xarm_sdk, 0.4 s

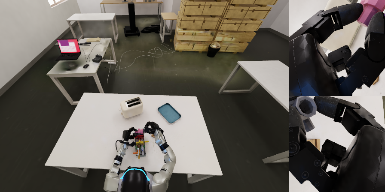R 392 -48 140, -6 68 -73, 99 13 4, 23, tips 5 70 130, 3 101 126, -40 44 61. L 380 35 112, 46 -81 -36, -71 -9 -70, 15, tips -2 -75 129, -1 -95 131, -41 -42 56. Camera -64 -54 1088, 67 3 -74, 4 -100 0
right.set_servo_cartesian([392.0, -48.2, 140.2, 176.7, -43.0, 99.5])
right.set_gripper_position(205)
right.move_thumb(5.1, 69.9, 130.3)
right.move_index(3.4, 101.2, 126.3)
right.move_middle(-40.1, 44.5, 60.9)
left.set_servo_cartesian([379.8, 35.0, 112.2, -117.7, -38.3, -132.7])
left.set_gripper_position(133)
left.move_thumb(-1.5, -75.5, 129.2)
left.move_index(-1.2, -94.7, 131.0)
left.move_middle(-40.8, -41.9, 55.8)

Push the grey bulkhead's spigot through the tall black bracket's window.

right.set_servo_cartesian([391.9, -47.6, 140.3, 176.4, -43.1, 99.4])
right.set_gripper_position(0)
right.move_thumb(5.1, 70.1, 130.3)
left.set_servo_cartesian([380.6, 33.6, 111.5, -132.5, -50.3, -122.6])
left.set_gripper_position(0)
left.move_index(-1.3, -94.9, 131.1)
